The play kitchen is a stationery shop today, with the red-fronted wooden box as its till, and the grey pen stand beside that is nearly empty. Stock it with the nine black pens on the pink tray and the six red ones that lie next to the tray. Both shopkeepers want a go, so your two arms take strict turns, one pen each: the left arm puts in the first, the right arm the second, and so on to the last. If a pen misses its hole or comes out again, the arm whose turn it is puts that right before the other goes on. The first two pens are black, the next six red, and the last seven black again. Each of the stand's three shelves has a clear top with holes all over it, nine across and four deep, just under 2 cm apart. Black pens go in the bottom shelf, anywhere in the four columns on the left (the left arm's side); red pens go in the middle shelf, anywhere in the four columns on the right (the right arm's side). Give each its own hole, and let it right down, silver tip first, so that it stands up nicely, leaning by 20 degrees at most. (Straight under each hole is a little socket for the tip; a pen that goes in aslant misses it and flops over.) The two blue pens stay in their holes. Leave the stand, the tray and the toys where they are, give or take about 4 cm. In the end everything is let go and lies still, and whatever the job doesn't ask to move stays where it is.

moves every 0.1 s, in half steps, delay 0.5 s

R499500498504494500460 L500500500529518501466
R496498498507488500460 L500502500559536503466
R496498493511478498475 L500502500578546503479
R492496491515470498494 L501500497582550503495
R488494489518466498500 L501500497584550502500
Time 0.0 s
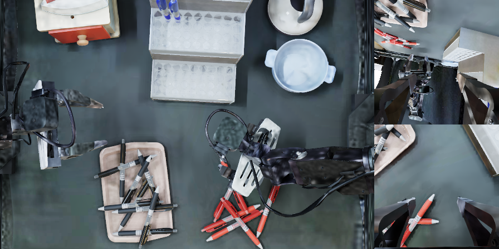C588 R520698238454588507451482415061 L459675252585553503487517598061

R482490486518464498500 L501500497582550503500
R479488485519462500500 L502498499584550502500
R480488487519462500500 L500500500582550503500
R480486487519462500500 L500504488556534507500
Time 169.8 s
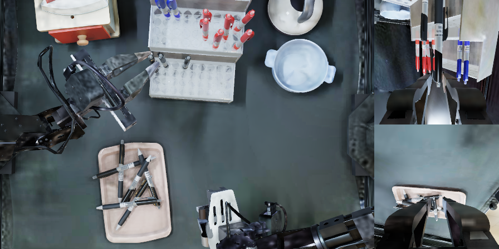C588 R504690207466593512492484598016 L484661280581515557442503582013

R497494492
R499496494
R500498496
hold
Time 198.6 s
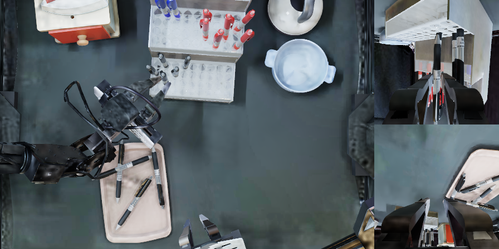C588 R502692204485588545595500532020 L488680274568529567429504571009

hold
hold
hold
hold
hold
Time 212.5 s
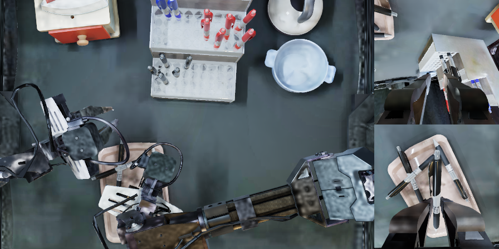C588 R475694218489597522408482534009 L463677256563567539466478591016

R540454564539476506492 L483512487500530523500
R540460564540474503492 L486506485499528522500
R540464564540474503492 L488506484500528523500
R540470564541474505492 L490504485500528523500
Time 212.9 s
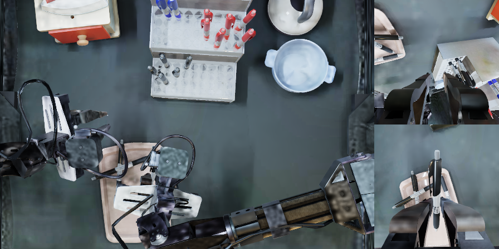C588 R482686228483589542404475515009 L459680254558576529492470595016

R538474564541474505492 L490504485500528523500
R535476563541476505492 L486508485499528524500
R532478562541476505492 L488508484499528524500
R528482560540476503492 L489508486502528525500
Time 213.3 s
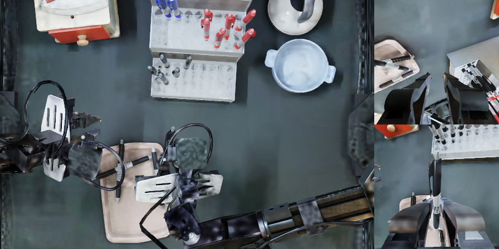C588 R489680240474577558404472495009 L454684251549585520518467593016

R525486562542476502492 L490506485502528525500
R519486561543478504492 L489508483502530525500
R517490560542478502492 L488508481502530525500
R512494554542476502492 L489508483502530525500
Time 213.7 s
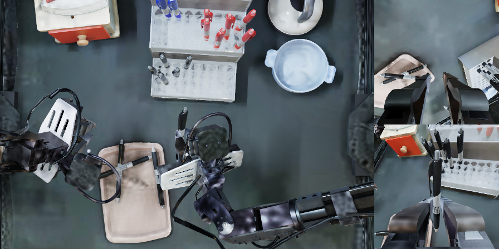C588 R496676251463561570407474473009 L450685249538592514543470585016

R508496550542476502492 L490508480500530523500
R502498541539478502492 L488508481502532525500
R498498534534482502492 L489506479502532525500
R495500527529484501492 L488508477502534525500
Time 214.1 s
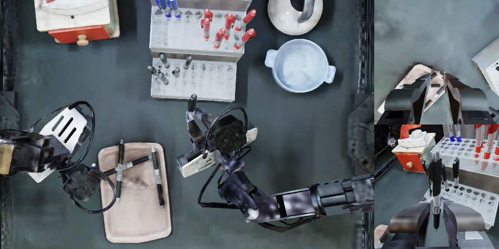C588 R500674260451542576413481454009 L447687247524597510565476573016

R493504523526488500492 L488508477502534525500
R495506515516494499492 L489508479503532524500
R499506510509498499492 L492506479502528522500
R501508506 L494506483501522516500
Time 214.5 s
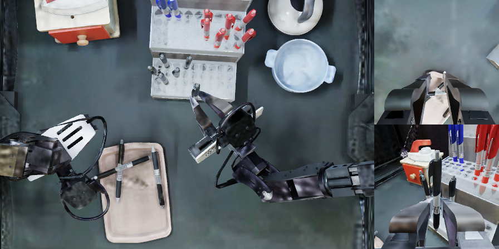C588 R501673268439524576421491439009 L443689245510599510581486557016

R503508508 L495504484501520516500
R503506508 L495504484501522516500
R504506510 L495504484500516512500
R503504508 L499502487499514510500
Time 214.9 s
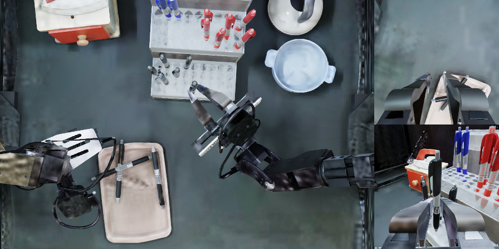C588 R500673270433514573426498432009 L440691243494599513593501536016

R501504502 L499504487499514510500
L501502490500510507500
L504500491
L505498492
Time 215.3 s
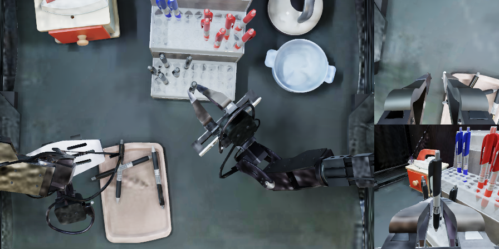C588 R500673270433513573426499432009 L438691241487598516596508526016

L505498492
L505500492
L505498492
L504500495
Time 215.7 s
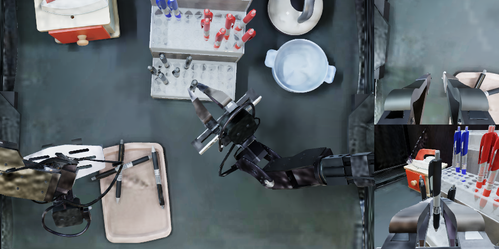C588 R500673271433513573426499433009 L437692241483597518597513519016

L501500497
hold
hold
hold
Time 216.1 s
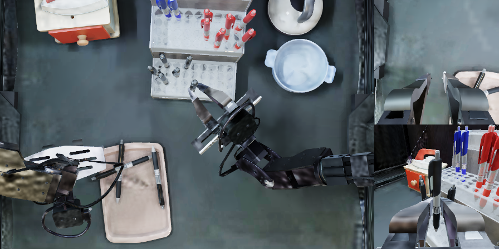C588 R500674271433513574426499433009 L438692240483597517597513519016

hold
R490504514 L519500493
R480510529501500497492 L538500485
R477518531 L557502478
R478518525 L568504474
R481518514 L562502475
R485506507 L566504473
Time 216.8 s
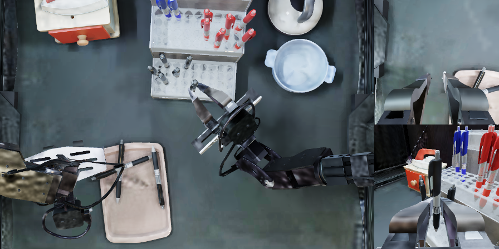C588 R500674271433513573426500433009 L439692239484597517597513519016

R489498502 L569504471
R491492501 L575506469
R493492500 L575510469
R493492500 L577512468
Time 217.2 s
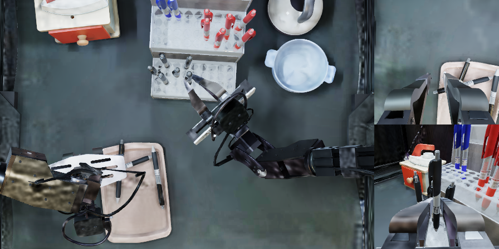C588 R498679276434514574426502433009 L450692235483597517597513518016

R493492500 L576512471
R494492501 L548506479
R497496502 L540508484
L542512483
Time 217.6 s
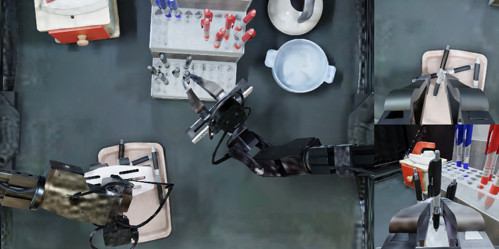C588 R498679276434515573426502433009 L461694231483597517597514517016

L543514485
L534510486
L524504490
L521502492
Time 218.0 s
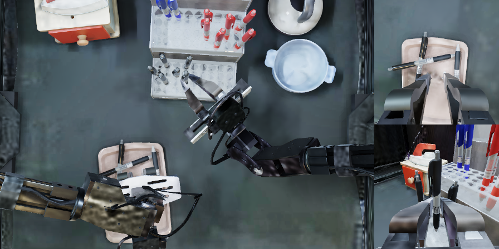C588 R497679276434514573426501433009 L472696226483597517597514517016

L515504493
L514504496
L513506494
L513506494
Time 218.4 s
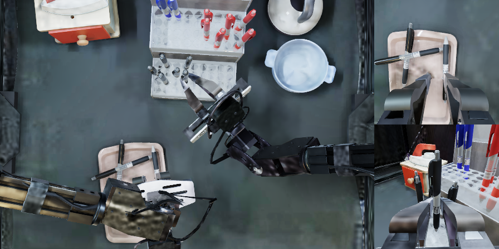C588 R497679276434514573426501433009 L479700224483597517597514517016

L513504494
L511500495
L507496496
L503492498
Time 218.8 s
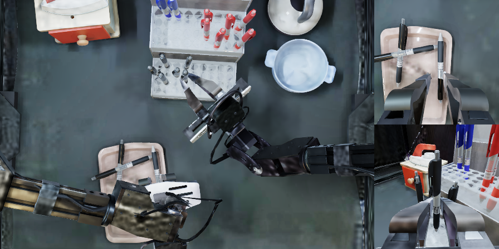C588 R497678276434514573426501433009 L481702223482597517597515518016

L503490498
L503490498
L502492499
L502492499
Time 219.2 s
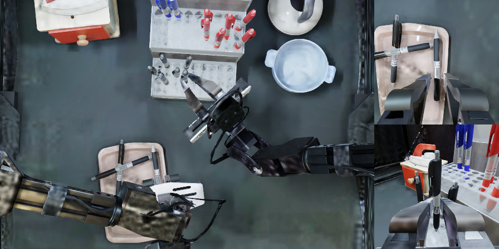C588 R497678276434514573426501433009 L483704222482597517597515518016

L502490499
L502492499
L502492499
L501494497
L501494502
L500496500
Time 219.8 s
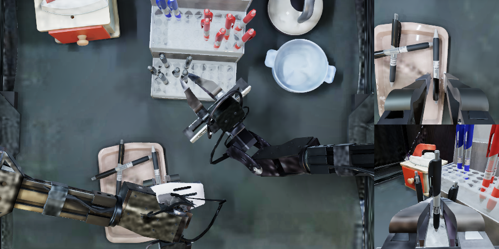C588 R497678276434514573426501433009 L483704222482597517597515518016

hold
hold
hold
R502518499502500496492 L489514505499500503500
R502530499 L481528507500500504500
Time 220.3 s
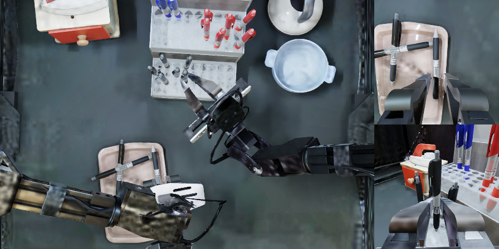C588 R497678276434514573426501433009 L483703222483597517597514518016

R503532501 L482528509501500506500
R503530501 L486526509
R503534501 L490528506
R503538501 L492532510
R502536499 L492534510
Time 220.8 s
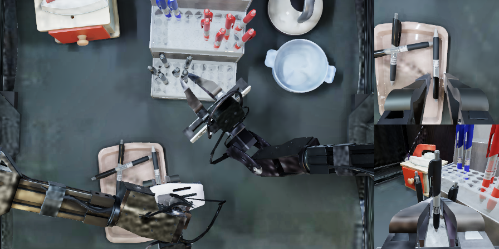C588 R497679276434513574426501433009 L482704222483597517597514518016

R503528501 L489532509500498504500
R503526498 L491530508
R503524501 L492532510
R503526501 L491532508
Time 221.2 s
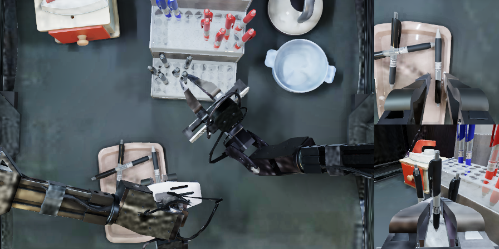C588 R496683276434513574426501433009 L482706222483597516597514518016

R503524501 L492530510
R502516499 L494528509502500503500
R502512499500500500492 L496528509
R502510499 L495524508
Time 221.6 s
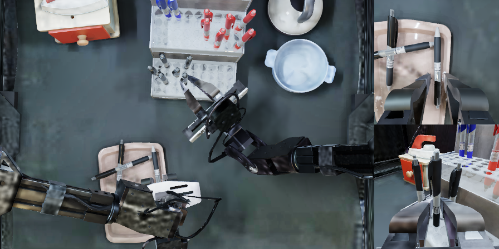C588 R496687276434513574426501433009 L482708222484597516598513518016

R503510501 L493522511
R502510499 L492524510
R502508499 L492522510501498506500
R503504501 L492522510
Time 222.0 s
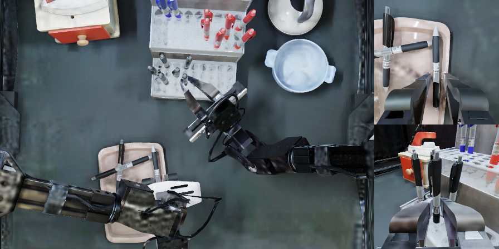C588 R496688276434513573426501433009 L482710222485598516598512518016

L492522510
L492522510
L492522510
L492522510
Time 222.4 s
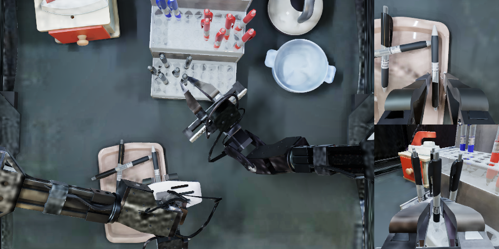C588 R496689276434513573426501433009 L482710222485598516598512517016

R500502500500500500514 L492522510
R500502500500500500507 L491522508
L492522510
L492522510501498506500
L492522510
L492522510
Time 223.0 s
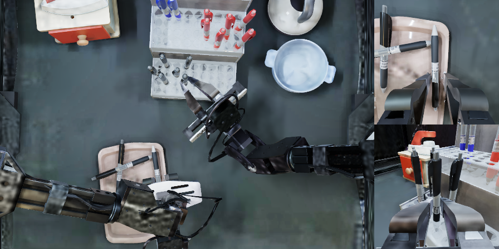C588 R496689276434513574426501433011 L482710222485598516598512517016

L492522510
R510500489 L492522510501498506500
R519500478 L492522510
R532496464496500498500 L492522510501498506500
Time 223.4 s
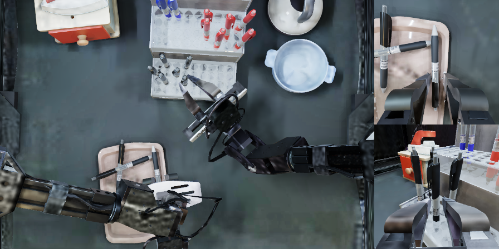C588 R497689276434513574426501433015 L482710222485598516598512517016

R537490453494498494500 L492522510
R546466450487498491500 L492520510
R555454452484498486500 L492522510
R554438459482498486500 L492522510
R553432467480500484500 L491522508
R547438473480500487500 L492522510
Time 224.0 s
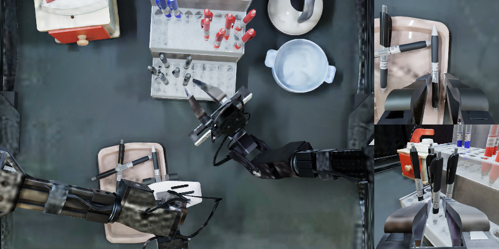C588 R501689272434515574425501433015 L482710222485598516598512517016

R542450473481498488500 L492522510501498506500
R528474480487498491500 L492520510
R512490485493498497500 L492522510
R502500492 L492520510
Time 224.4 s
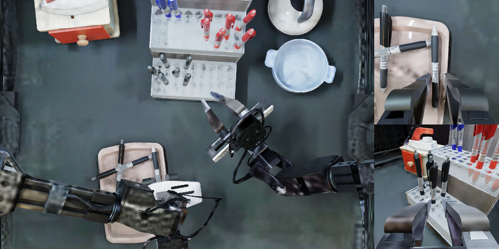C588 R510679266436528572425502433015 L482710222485598516598512517016

R499500494 L492522510
R499502494 L492522510
R497502492 L492520510
R500502496 L491522508
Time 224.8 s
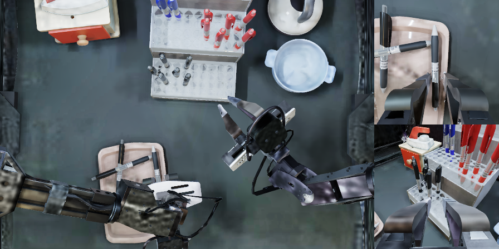C588 R515672263438536570425500434015 L482710222485598516598512517016

R500502496 L494520509
L491522508501500506500
L492520510
L492520510
L492522510501498506500
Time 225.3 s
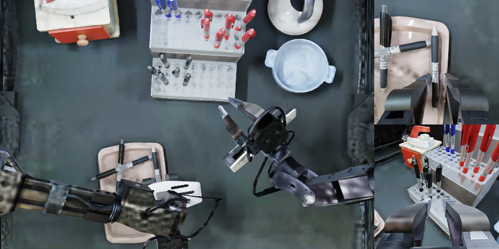C588 R516672263438536569425500433015 L482710222485598516598512517016

L489508509
L485494510
L485496510
L488498507
L493502504
L496504505
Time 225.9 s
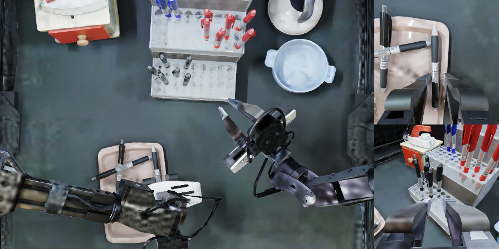C588 R516673262438536569426500433015 L482710222485598516598512517016

L498508504
L499508506
L498512504
L497514507
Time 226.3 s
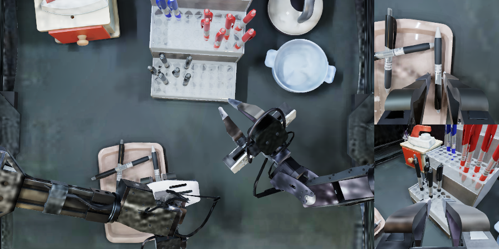C588 R516673262438536569426500433015 L481710223483597516597514518016

L497516507
L497516507
L495516508
L495514508
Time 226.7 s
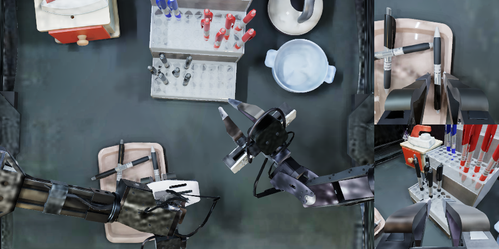C588 R516673262438536569426500433015 L481710222484597516598513518016

L494512506
L495512508
L494514509
L495510508
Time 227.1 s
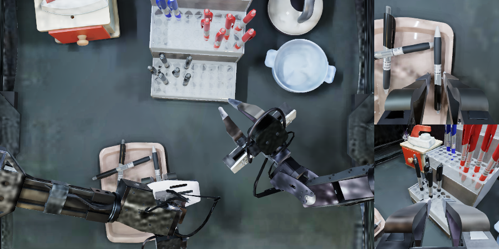C588 R516673262438536569426500433015 L481711222484597516598513517016

L497506507
L499502503
L499504506
L499504506
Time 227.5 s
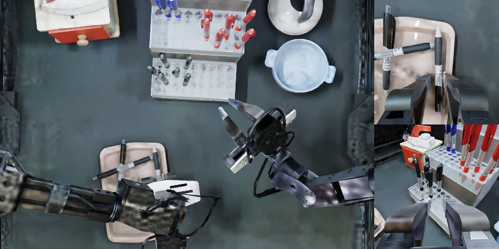C588 R516673262438536569426500433015 L481712222484597516598514518016

L498504504
L500502504500500500484
L500502504500500500484
L498502501500500500494
L498502501501500502494
L497500499501500502494
R498504485500496493500 L497488502
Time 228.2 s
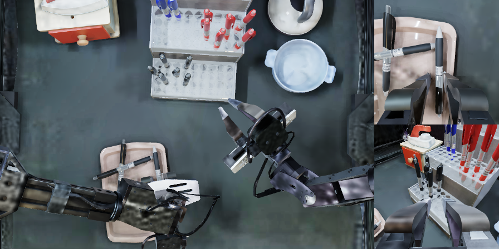C588 R516673262438536569426500433015 L481712223483597516597514518012

R496512472500492488500 L497476502
R493518443498486482500 L499456503499494491494
R491522425497482476500 L506436499497490483494
R491518440497486483500 L510438496496492482494
R491516440495488484500 L508444497494488480494
R492522434497486481500 L509446499494482475494
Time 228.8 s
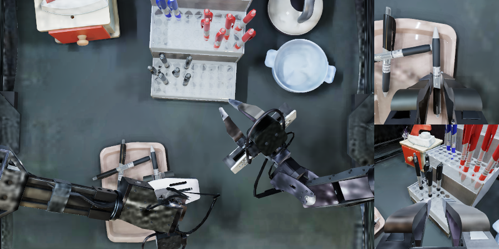C588 R516673261438538569427503432015 L480712223482597516597515519007

R491524430496484479500 L508446497493482474494
R493524424496484479500 L507446500492482472494
R492524423495484477500 L506446501494482471494
R491522425496486479500 L507450503495482473494
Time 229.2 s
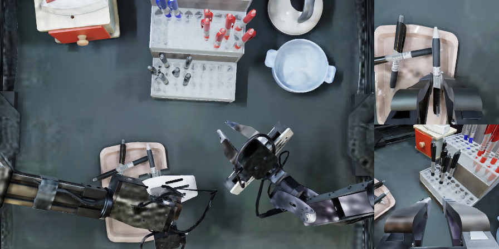C588 R515677250437547563434512425015 L480706225486598515596510525007

R492522423496484479500 L508450505495482473494
R490522421495484477500 L506452506494482471494
R492520427496486479500 L509454506494482471494
R491522425494486480500 L507450507493480469494
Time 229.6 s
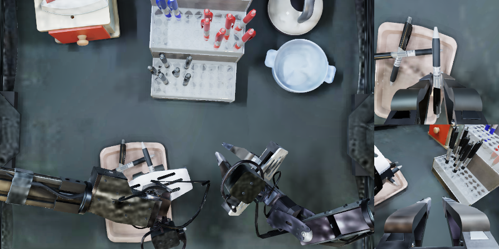C588 R514682238439556556445521419015 L480700226498599511593498537007

R492522423495484477500 L505448511492476465494
R493514443495488484500 L505460508494484475494
R494508457495492489500 L506460510493484474494
R495508458495492489500 L504460514493478469494
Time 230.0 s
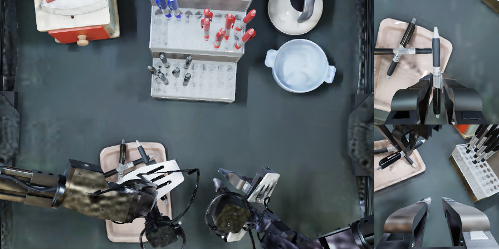C588 R513685226442564551456527415015 L479695228509599509588488547007

R495504470496494493500 L504452518493474462494
R497500481 L507450522493474462494
R495494492 L507456522493474462494
R496494493 L506460525493474462494
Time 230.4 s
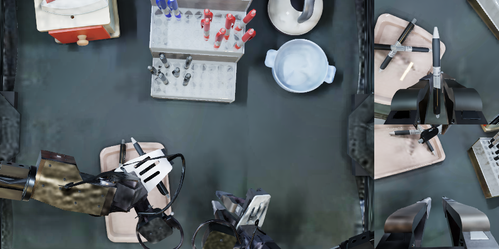C588 R513690215447572545468532411015 L479690231523597508577477559007

R494496494 L506460525493474462494
R496496493 L504462526493476462494
R497496495 L507464526493476462494
R498496497 L506468525494476464494
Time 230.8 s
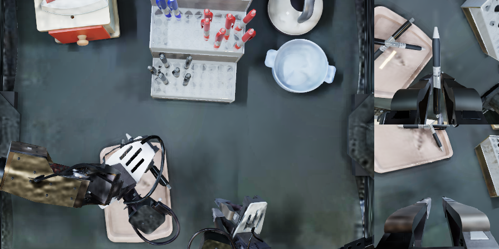C588 R513691212449574543471533410015 L479686235538592509562467572007

L507470526495476465494
L507472526497478464494
L506474525497478464494
L507476522497480464494
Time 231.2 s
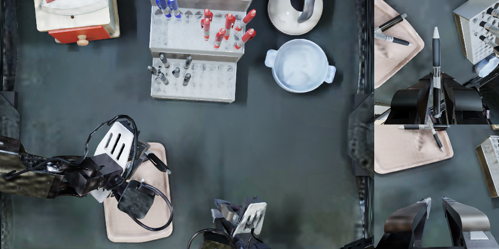C588 R512690212449575543471532410015 L479681241556582515536460584007

L507478522498480466494
L507478522499480465494
L508480521500478467494
L510480515500480467494
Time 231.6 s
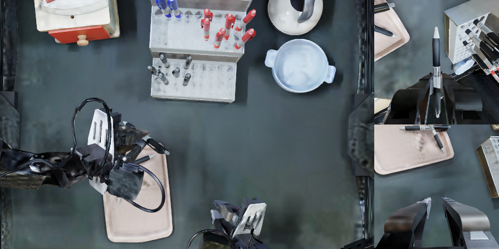C588 R512690211449575542471532410015 L479678247566571522513460591007

L511486517499478468494
L511488517499478468494
L511492517500478469494
L510494515500478469494
